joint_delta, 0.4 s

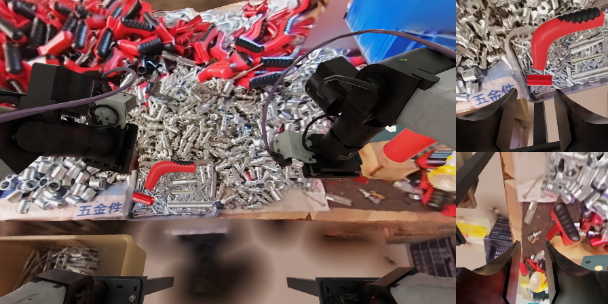R joints 24 89 76 -77 -3 -66, 241 -215 186, -3 5 -100, 100 1 -3, 28. L joints -10 73 57 -46 3 5, 274 246 175, 45 -13 -88, -27 -96 0, 45. Camera 57 3 598, 49 1 -87, 0 -100 -1

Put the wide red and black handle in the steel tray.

R500500500500500500499 L498487518480501509501
